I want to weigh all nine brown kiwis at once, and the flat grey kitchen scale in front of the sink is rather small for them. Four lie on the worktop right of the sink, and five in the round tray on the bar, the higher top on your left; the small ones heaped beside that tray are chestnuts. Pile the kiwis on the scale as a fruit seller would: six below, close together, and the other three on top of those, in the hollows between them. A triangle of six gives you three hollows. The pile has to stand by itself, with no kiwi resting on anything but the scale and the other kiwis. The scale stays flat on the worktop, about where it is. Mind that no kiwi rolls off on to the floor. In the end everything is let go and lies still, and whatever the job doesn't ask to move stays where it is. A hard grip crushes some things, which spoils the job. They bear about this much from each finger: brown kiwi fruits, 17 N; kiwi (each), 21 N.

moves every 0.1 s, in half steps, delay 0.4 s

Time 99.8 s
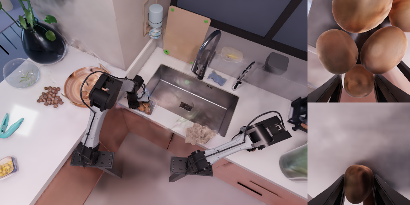C563 R647771319489599502586508550042 L475766382501600502518502402047

R514472507502500495500 L503476507505500497500
R513454505502500495500 L504460509505500497500
R513438505502500495500 L504444509505500497500
R512408507504502494500 L504418509507500497516
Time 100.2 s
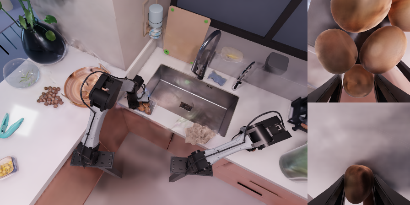C563 R647771319489599502586508550040 L475766382501600502518501402047

R512382512505502491500 L506396513509500496516
R484364527504508489500 L503364516509500496509
R453362540503514492500 L498346514507500497500
R424394545503518496500 L491350513505502497500
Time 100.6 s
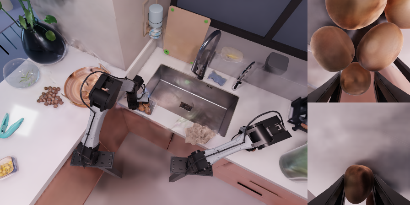C563 R645770319487599502586510550040 L474765381500600500518500402051

R414430543501522502500 L485362510
R416458538501524502500 L479378501
R441472526503522501500 L478410500
R446470530505520497500 L462416500
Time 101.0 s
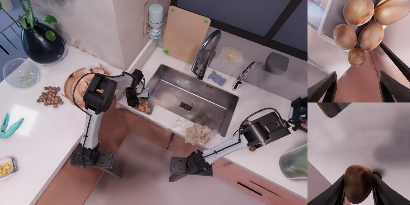C563 R643753323492600503587506549040 L475749382501600502518501402063

R450468539508522494500 L451414503
R438468547510522493500 L439404507506504499500
R455470546510518493500 L452412512508504498500
R456472547512520492500 L447422510508506498500
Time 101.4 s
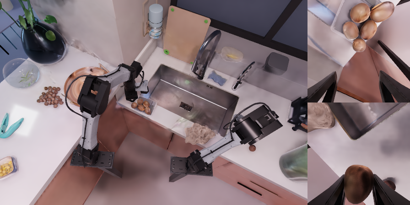C563 R628749328488599500589511544040 L473735382501600501518501402063

R454474548512522492500 L436432506508508498500
R437474550510522493500 L420436505506508499500
R451474545511518495500 L434442505508506498500
R454474548513520494500 L433450499506508499500
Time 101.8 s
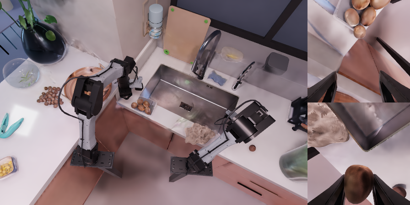C563 R617747333488599499591511540040 L466727382500600500519500402063

R450476548513522494500 L429458496504508500500
R438476551513524494500 L416460496504508500500
R450476548514520496500 L429464496504506500500
R452476547514522496500 L429466494506508499500
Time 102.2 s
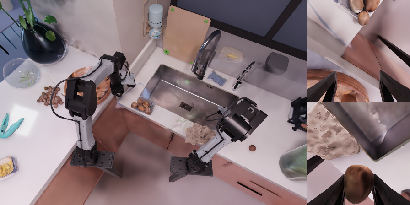C563 R607747338489599499593511536040 L456721383501600500519500402063

R448478549514524496500 L429466494506510499500
R434478553512524497500 L417466493504510500500
R447478547513518498500 L429466496506508499500
R450478548514522498500 L433470494506508499500
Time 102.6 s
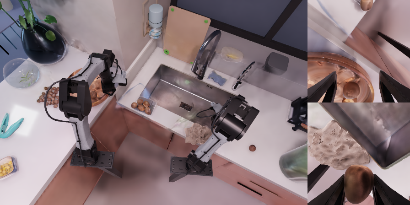C563 R597746343490599499595510531040 L444719384500600500519500402063

R445478548513524498500 L432472497507510501500
R433476554513524498500 L422474495507510501500
R446476550513518498500 L434476496507508501500
R448476549515522499500 L451486495507508501500
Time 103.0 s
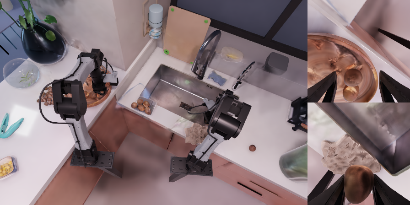C563 R586745348490600499596510527040 L433718383500600499519499402063

R446474554515524499500 L467496496505510502500
R434472562515524499500 L468506498507508501500
R445472557515520499500 L472500502507506501500
R450472562517522499500 L477496507509504500500
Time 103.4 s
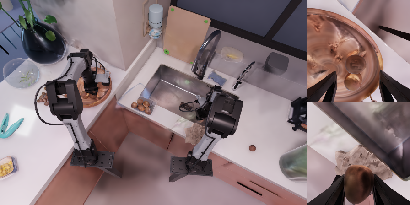C563 R575745353491600498597509522040 L422717383501600499518499402063

R446474563515524499500 L486488509509504500500
R435476568515524499500 L492488506507504501500
R447480561513520500500 L494488505507504501500
R449486555512522501500 L493488503507504501500
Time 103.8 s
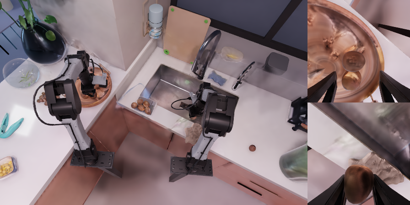C563 R565745357491600499598509517040 L419720381501600498516498401063

R446488554510522502500 L493488503507502501500
R432486563510522502500 L495488503
R442484556511518499500 L496486502
R444484551509520500500 L499490503
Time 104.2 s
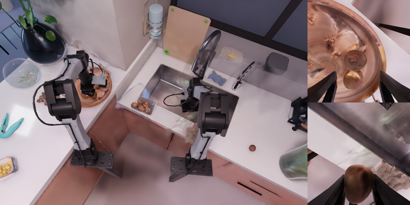C563 R554743363492600502599508512040 L419720382501600499515499401063

R444486549507522501500
R434486556507524501500
R444486549507520501500
R443484547507520501500
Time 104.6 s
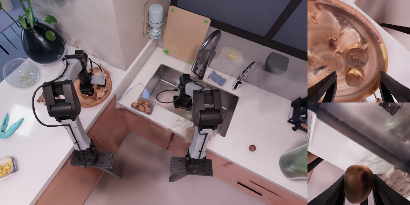C563 R544742369491600504599508507040 L418719382500600502514502401063

R444484549507522501500
R432484557507522501500
R444486546507518501500
R444486544507518501500
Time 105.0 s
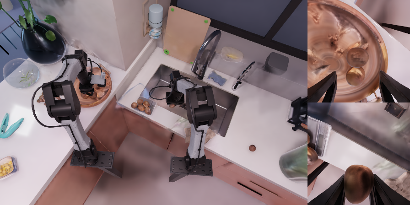C563 R533742374492600505600508501040 L418718383500600502514502401063

R444486544506520499500
R432486557506522499500
R443486547507518501500
R443490543507518501500
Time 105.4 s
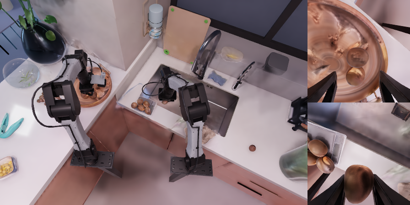C563 R523742380491599506600509496040 L418718383500600502514502401063

R445494542504520500500
R433498554506522499500
R444496546507518501500
R453512536507518501500
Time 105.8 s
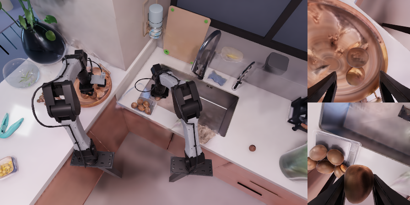C563 R512742386492599507599509491040 L418718383500600502514502401063

R465522530504520500500
R467530538506520499500
R469528537507518501500
R473514531507514501500
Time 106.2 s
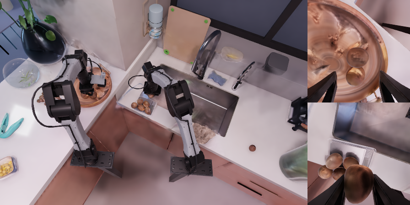C563 R502743391492599508599509485040 L418718383500600502514502401063

R479506530510512502500
R486504531510512502500
R491506528510510502500
R491508528510510502500
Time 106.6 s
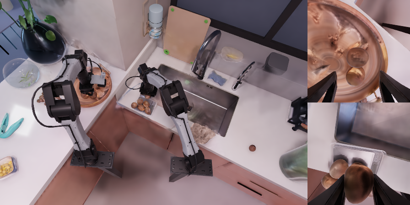C563 R497750393494600506597507479040 L418718383500600502514502401063

R490506529512508501500
R487504533512508503500
R485504534515508504500
R487498533515506504500
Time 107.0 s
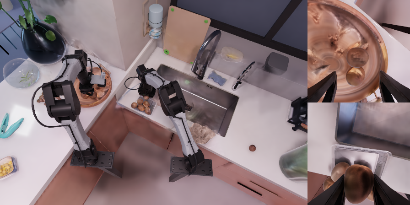C563 R495753393494600505597507476040 L418718383500600502514502401063

R490494531513506505500
R494494529512506503500
R495494527510506502500
R495494527510506502500
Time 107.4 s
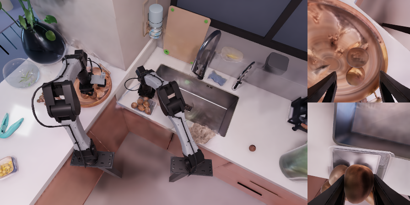C563 R495756393495600505596507474040 L418718383500600502514502401063

R495492527510504502500
R496490524510504502500
R496490520510502502500
R498492514505502502500
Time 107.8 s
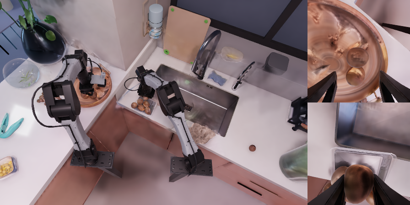C563 R494756394494600506596507474040 L418718383500600502514502401063

R499494507
R501494502
hold
hold
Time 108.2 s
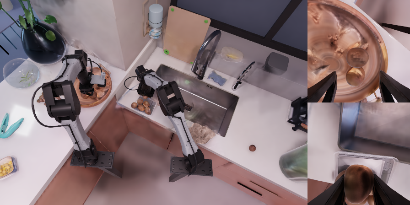C563 R494756396494599510596509473040 L418718383500600502514502401063

hold
R499512498 L497518499
R497526499 L497534499
R497536499 L496550500
R500544496 L496554502
R503546492 L496544506
R504544489 L498534510
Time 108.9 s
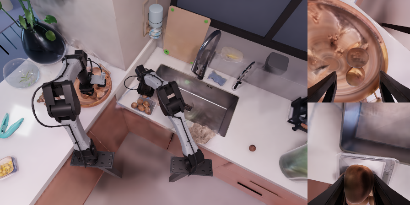C563 R493755397493599511596510473040 L418719382500600502514502401063

R504540489 L499526512
R505540487 L498524510
R507540486 L499524507
R506536484494500496500 L500520504
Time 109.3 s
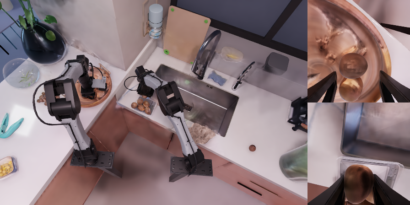C563 R492758398493599513596511473040 L417727381501600500514500401063

R506534484494500496500 L499518503
R506534484 L499518503
R505532487 L499518503
R505530487 L501516502
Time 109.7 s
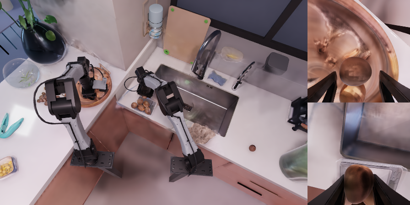C563 R492760399492599513596511473040 L417730382500600501514501401063

R505526487 L501510502
R505524487 L501506502
R505522487 L500504500
R505522487 L500504500
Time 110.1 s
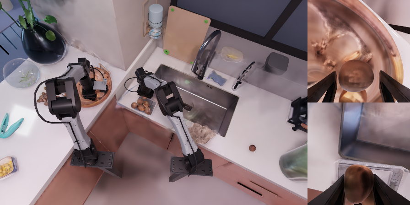C563 R492762398493599513596511473040 L417732382500600502514502401063

R505520487 L500504500
R505518487
R503510492
R500502496
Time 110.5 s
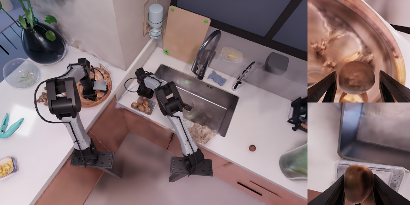C563 R492763398493599513596511472040 L417733382500600502514502401063

hold
hold
hold
hold
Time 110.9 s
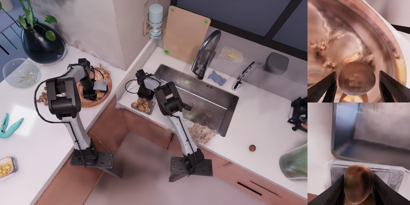C563 R493765397494599510596509472040 L417733382500600502514502401063

hold
R500498500500500500514 L502500499499500498495
R500498500501500502507 L502500499499500498495
R500496500 L502500499499500498495
L500498500499500498495
R496492506 L500498500499500498495
R496490506 L502498499499500498495
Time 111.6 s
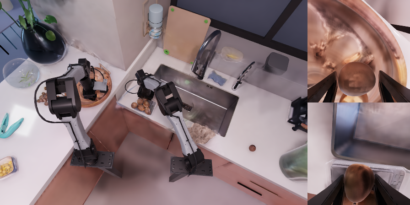C563 R493766397494599511596509472048 L417733382500600502514502401060

R496490506 L503498501500500500495
R496490506 L503496501500500500495
R496490506 L503496501500500500495
R496490506 L503496501500500500495
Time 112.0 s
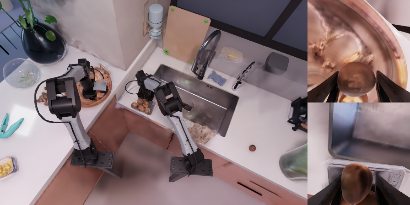C563 R494766396494599510596508472048 L417734382500600502514502401053

R498490505 L503498501500500500495
R496490506 L503498501500500500495
R498492505 L501498502500500500495
R495478509505500502500 L500486504504500500508
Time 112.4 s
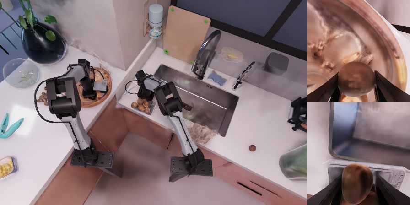C563 R494766396494599510596508472048 L417734382500600502514501401047

R493466514506500504500 L499474507507500501500
R493450514508500503500 L500458509509500500500
R494438512506500504500 L500444509509500500500
R500424504 L503424512509498500500
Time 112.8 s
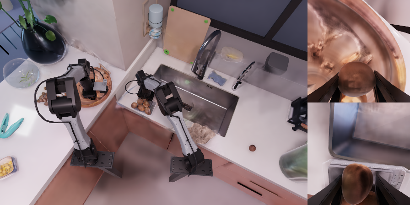C563 R494766396494599510596508472048 L417734382501600501514501401046

R505418496 L507408510510494502500
R535414477499504498500 L524402509507486501500
R563414461496506497500 L543404502504478500500
R585440446496508495500 L562422500503474501500
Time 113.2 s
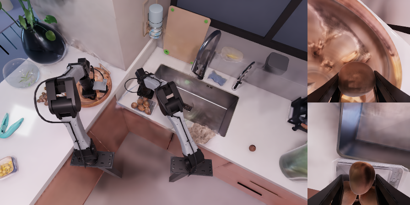C563 R493761398492599513596511473048 L417731382501600500514500401046

R596468450496508497500 L570440498502470499500
R593494454496506497500 L569452496502466499500
R561508469 L546462498503470501500
R554508474499500498500 L548470504505470502500
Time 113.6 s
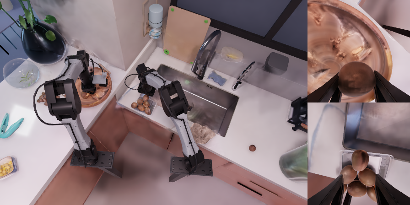C563 R496747395492599515595512472048 L421720385501600503519502402046

R559504474 L556480507505470502500
R574502460502500499500 L570484509505468502500
R558498473 L553488510505474502500
R559498479503500501500 L551496514504472503500
